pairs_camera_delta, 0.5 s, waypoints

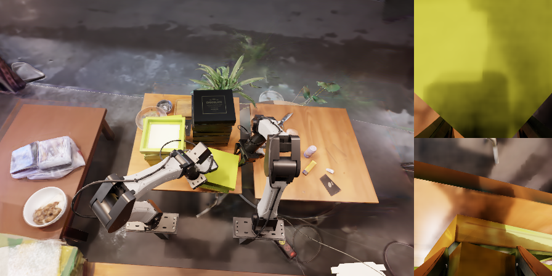R 144 100 1051, -47 62 63, 32 79 -53, 53. L -38 170 962, 20 39 90, 51 75 -43, 52. Camera 1000, 3 -50 -86

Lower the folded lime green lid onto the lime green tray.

R: position x=-4 y=-10 z=+0 rotation rx=+1.5 ry=-0.2 rz=+0.5 grip=-1 | L: position x=+1 y=-7 z=+7 rotation rx=+0.7 ry=-0.3 rz=-1.8 grip=+1
